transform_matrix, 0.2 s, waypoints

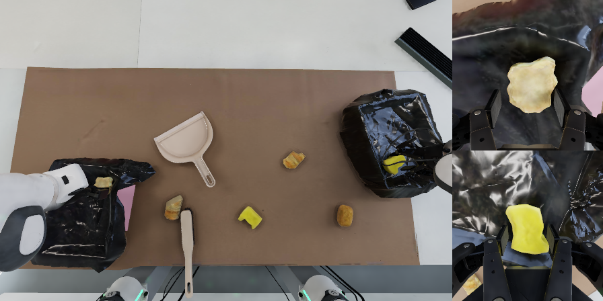R 533 -607 120, -1 0 -100, -84 -54 0, 56. L 438 427 111, -1 1 -100, -24 -97 -1, 63. Camera 474 6 761, 14 -2 -99, 0 -100 2
right matrix: 0.541 -0.841 -0.006 0.533 -0.841 -0.541 0.004 -0.607 -0.006 0.003 -1.000 0.120; gripper: 0.056
left matrix: 0.970 -0.242 -0.006 0.438 -0.242 -0.970 0.007 0.427 -0.008 -0.005 -1.000 0.111; gripper: 0.063

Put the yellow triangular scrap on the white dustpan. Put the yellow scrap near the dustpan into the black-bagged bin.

right matrix: 0.673 -0.739 0.001 0.512 -0.739 -0.673 -0.003 -0.561 0.003 0.002 -1.000 0.166; gripper: 0.086
left matrix: 0.941 -0.339 -0.006 0.432 -0.339 -0.941 0.007 0.477 -0.008 -0.004 -1.000 0.145; gripper: 0.087
